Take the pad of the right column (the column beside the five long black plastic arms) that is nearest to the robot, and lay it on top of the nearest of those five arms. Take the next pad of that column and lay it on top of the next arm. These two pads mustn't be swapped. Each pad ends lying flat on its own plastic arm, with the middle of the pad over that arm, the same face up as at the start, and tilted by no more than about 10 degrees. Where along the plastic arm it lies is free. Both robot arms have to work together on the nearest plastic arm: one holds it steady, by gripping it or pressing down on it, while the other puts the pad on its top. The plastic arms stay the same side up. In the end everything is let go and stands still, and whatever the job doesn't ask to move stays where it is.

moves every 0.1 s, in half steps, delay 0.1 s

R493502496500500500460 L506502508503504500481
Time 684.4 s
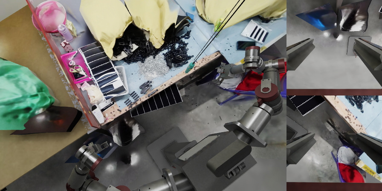C575 R624799370484596525529480594083e682755364 L429799240499600499584501555083e411751198

R483504492500502503460 L510504518506508500481
R463506483500506506460e470500513 L524510541510516498487e494486497
R449508475499508507460e454500519 L536514558516524498500e494486500
R428508468502506510462 L545518577520532500500
R412512458502508513476 L558524596524540498500
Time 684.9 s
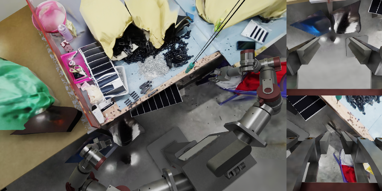C575 R616801366482595526535481592015e674756366 L436802250501600508591496541064e411751199

R399514452500508514495 L566528604525544497500
R396514449500510514500e390520495 L568530603527542495500
R395516447500510514500e395514490 L568530603527542495500
R393514452503508514500 L565532600525542497500
R395518453502510516500 L563536601525542497500
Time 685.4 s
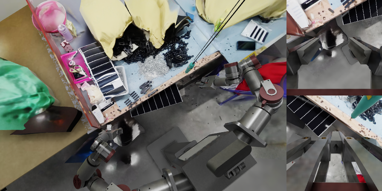C575 R592806355474592529546485587000e649763365 L453809278512595530599488499064e417759204

R396522454500510514500 L562540600527542495500
R395528461500510514500 L559544600527542495500
R395532467500510514500 L558548598524542496500
R398536476500512514500 L555550598524542496500
R398540481500512514500e464536445 L552550601525542494500
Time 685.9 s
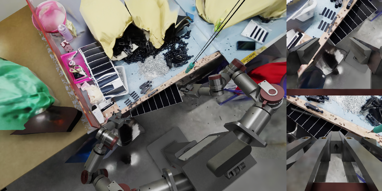C575 R565813346465588533557491582000e632769356 L468820305530585544589492456064e424766209

R398546490502510513500e474540444 L549552599525540494500
R404554492499512513500 L549552599525538494500
R408550500499512513500 L542542583516522496500
R411548502500512511500 L536530572504508496500
R426540501500506506500e476516456 L526518551
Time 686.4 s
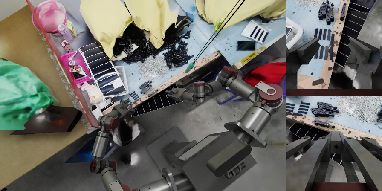C575 R539824346458583538566499575000e625775346 L479835327546575547571500430064e434768221

R439532499e476512459 L517506534
R460524498 L507502515
R476514496 L501498504
R489506497
R496500499 L496498501
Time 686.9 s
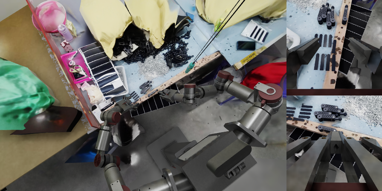C575 R528831347458582538567500574000e621777339 L483837333548575546570499429064e439767228

hold
hold
hold
hold
hold
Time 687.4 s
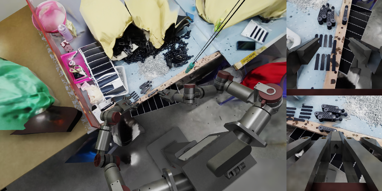C575 R528831347458582538567500574000e620777339 L482836333548575547570499429064e439767228

hold
hold
hold
hold
hold
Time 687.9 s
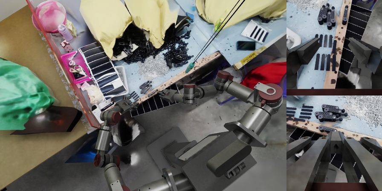C575 R528831347458582538567500574000e620777339 L482836333548575547570500429064e439767228

hold
hold
hold
hold
hold
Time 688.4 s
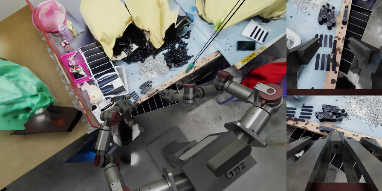C575 R528831347458582538567500574000e620777339 L482836333548575547570500429064e439767228

hold
hold
hold
hold
hold
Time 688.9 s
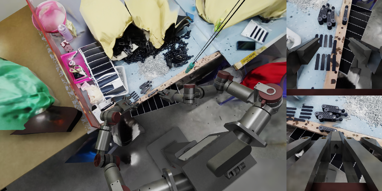C575 R528831347458582538567500574000e620777339 L482836333548575547570500429064e439767228

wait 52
R496504504 L504504499500500500460
R492508509 L506508497500502500460
R482518519 L510516496500504500471
R473526527e500506489 L513524493500504500490
R471530533e497506486 L517528491500504500500
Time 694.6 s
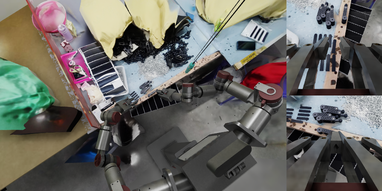C575 R525834350458582539567499574000e620777339 L483838333548575546569500428024e440768228

R471536530 L518530490500506500500
R480532520 L515528490
R492526509 L513526493
R497518503 L507520496
R500512500 L504514499
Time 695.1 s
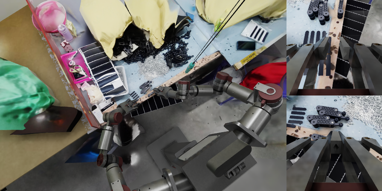C575 R520841356458582539567500574000e619778337 L486845331549575545567501426024e443770228

R500510500e505512483 L501510499
R500510500e505512483 L501510499
R501510496 L501508499
R500504497 L503506500
L501504499
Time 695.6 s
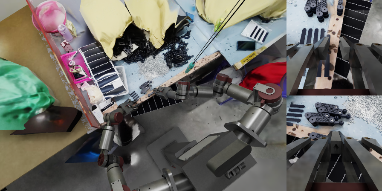C575 R520843356458582539567499574000e619779335 L487848331549575545567500426024e444770228

L501502499
hold
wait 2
R503502500 L501502501
L500506503
R501504499 L500506503
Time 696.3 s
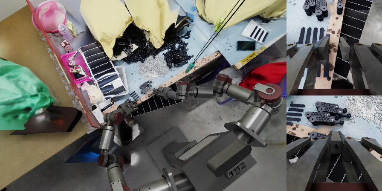C575 R520843355458582538567500574000e619779334 L487848330549575544567500425024e444770228

R501506499 L503506503
R501506499 L504504499
R504504499 L506500494
L506502486
L507502482
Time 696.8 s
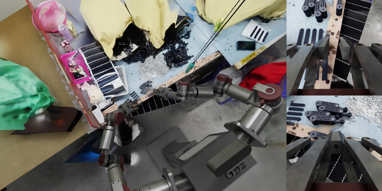C575 R520844355457582539567500574000e620780334 L488849330550574545567500426024e444771228

Re503506489 L504504484
Re503506489 L503504489
L500498494
L497492500
L492488511
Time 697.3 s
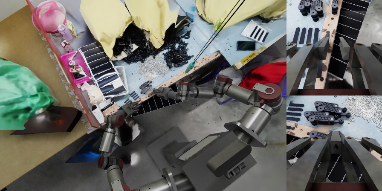C575 R520844355457582539567500574000e620781333 L489848328550574545567500426024e443772226

L489486520
L492494520
L499504516
L501508507
L501508504
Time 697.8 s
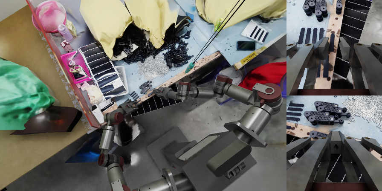C575 R520844355457582539567500574000e620781333 L487848331549575544567500425024e444770228

L501508501
L501506501
hold
hold
hold
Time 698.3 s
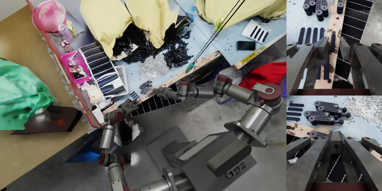C575 R520844355457582539567500574000e620781333 L487849331549575545567500426024e445770229

hold
R499500499500500500506 L500500500500502500495
L500500500500502500495
L501500501499500499493
L501500501499500499493
L501500501500500500493
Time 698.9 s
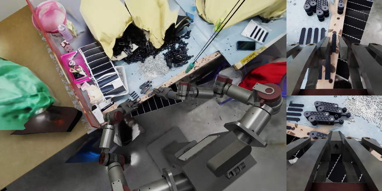C575 R520844355457582539567500574000e620781333 L487849332550574544567500425017e445770230

L500500500500500500494
hold
hold
hold
hold
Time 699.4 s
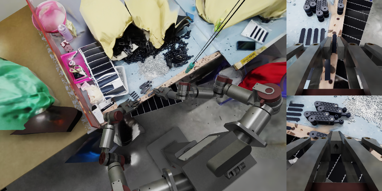C575 R520844355457582539567500574000e620781333 L487849332550574544566500425011e445770230

hold
L500498500
L500496500
R500502500 L497492503
L496488504
L499482507
L503478508
L509478511
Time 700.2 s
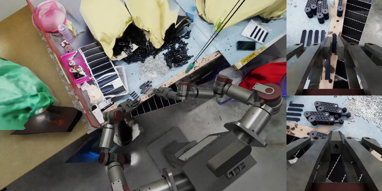C575 R520844355457582539567500574000e620781333 L487847332550574544567499425011e445769230

L513478513
L513478513501500501500
L514480511
L511486508
L510488507
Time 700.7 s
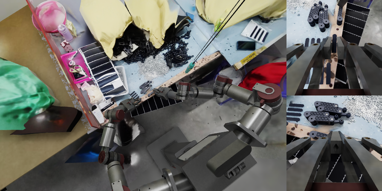C575 R520844355457582539567500574000e620781333 L490842335550575544567499426011e445768232

L507492504501500501500
L504494504
hold
hold
hold
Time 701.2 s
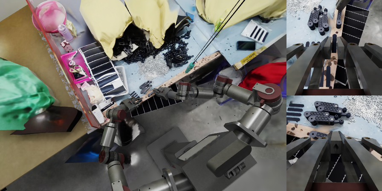C575 R520844355457582539567500574000e620781333 L492840335550575544566500425011e445767232

hold
L501498501
L503500503
L506500503
L509500506
L511500508501498501500
L516498510
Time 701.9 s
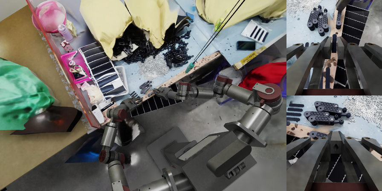C575 R520844355457582539567500574000e620781333 L493840336549575545567500426011e446767233

L520498511
L523500511503500500500
L526500514
L526502517
L530500518501500501500
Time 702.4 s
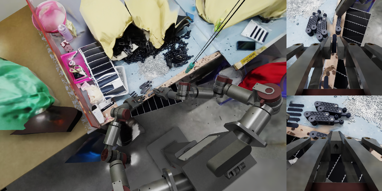C575 R520844355457582539567500574000e620781333 L499841340548574546568502426011e450767235

L531498519
L533502518503502503500
L533502518
L531502517
L528500517501500501500
